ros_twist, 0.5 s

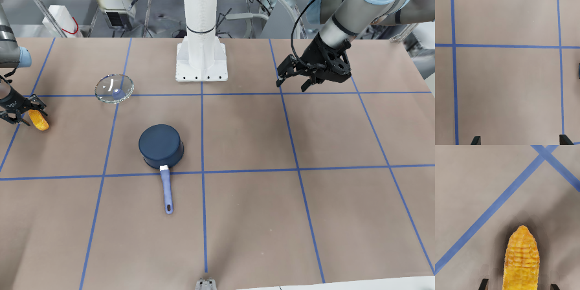R 337 -717 24, 0 0 -100, -64 77 0, 72. L 427 276 306, 0 -24 -97, -1 -97 24, 88. Camera 854 -1 808, -42 6 -91, 6 100 4

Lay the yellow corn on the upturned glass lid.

right_twist: {linear: {x: -0.001, y: 0.000, z: 0.000}, angular: {x: 0.00, y: 0.00, z: 0.00}}
right_gripper: {position: 0.068}
left_twist: {linear: {x: 0.000, y: 0.000, z: 0.000}, angular: {x: 0.00, y: 0.00, z: 0.00}}
left_gripper: {position: 0.087}
